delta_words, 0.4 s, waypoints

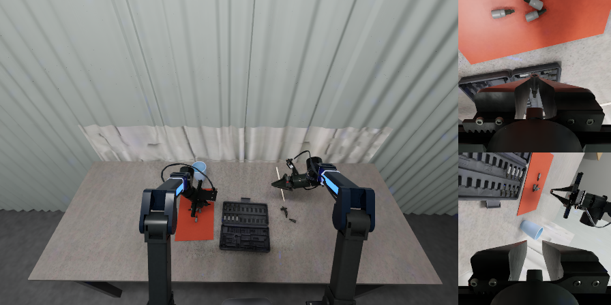R 202 794 519, -87 46 14, -48 -82 -31, 21. L -110 903 486, 42 90 8, 13 -15 98, 11. Camera 1016, 0 74 67, 100 0 0

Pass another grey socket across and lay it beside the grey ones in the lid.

R left 30 down 6 away 2 tipaway 0 open 1 L right 72 up 42 away 12 tipnear 21 ccw 39 tipright 24 close 11
